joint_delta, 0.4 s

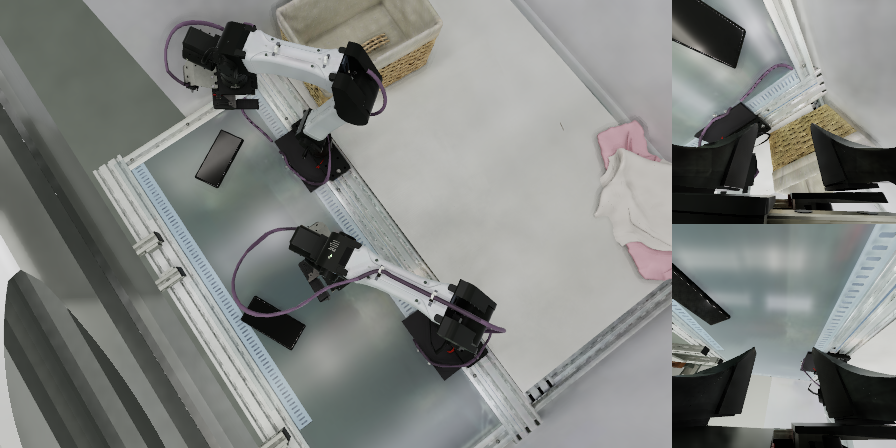R joints 117 107 86 -70 -7 27, -172 -41 107, -9 -5 -99, 100 2 -9, 80. L joints 125 65 58 -66 8 -27, -81 483 152, -6 31 -95, 50 83 24, 80. Camera -190 -40 1043, 9 13 -99, 81 -58 0

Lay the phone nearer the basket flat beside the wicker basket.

R591606630443488501500 L611588516532456395501
